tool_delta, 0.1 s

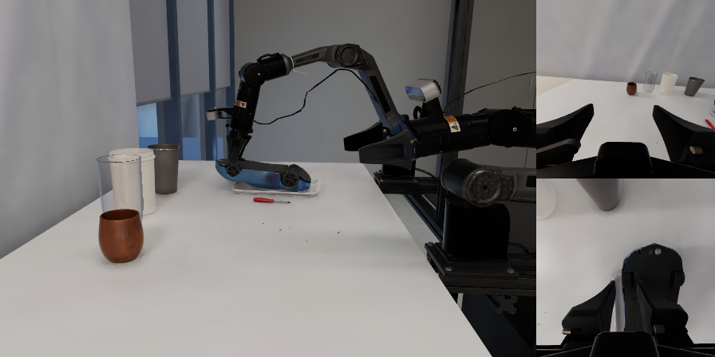R -89 222 1190, -21 98 2, 16 1 99, 33. L 145 116 697, -99 15 -4, -4 1 100, 100. Camera 321, 0 23 97, 100 0 0

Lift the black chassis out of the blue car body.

R501500507501504499497 L500500500
